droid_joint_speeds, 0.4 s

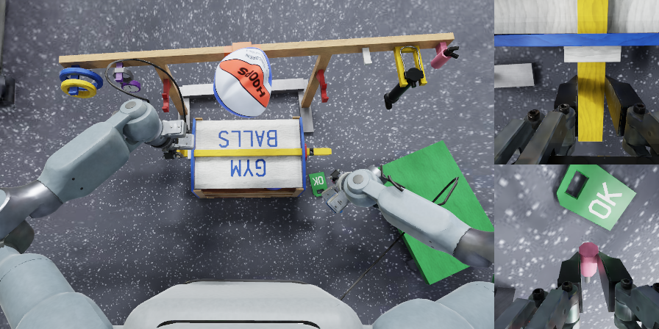R joints -28 31 -52 95 -44 -10 -44, 373 -306 81, 27 -2 -96, 70 69 18, 15. L joints 14 -42 44 -84 2 32 61, 447 209 169, 0 -16 -99, -100 -2 0, 22. Camera 155 -8 1213, 24 1 -97, 0 -100 -1

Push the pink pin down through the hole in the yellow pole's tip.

[-0.12, -0.22, 0.21, 0.09, 0.69, 0.17, 0.19, 1.00, 0.00, 0.00, 0.00, 0.00, 0.00, 0.00, 0.00, 0.92]
